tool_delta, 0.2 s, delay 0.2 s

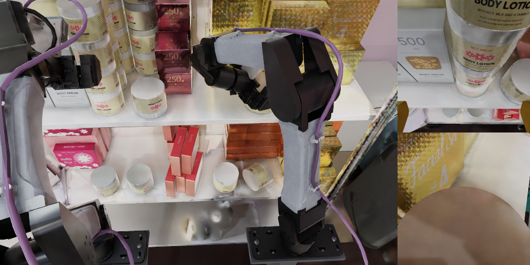R 176 508 621, 77 51 37, 42 3 -91, 90. L -277 369 507, -3 57 82, 100 -1 4, 93. Camera 567, 0 75 67, 100 0 0

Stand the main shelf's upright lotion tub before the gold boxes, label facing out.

R503504499499500498483 L500500500
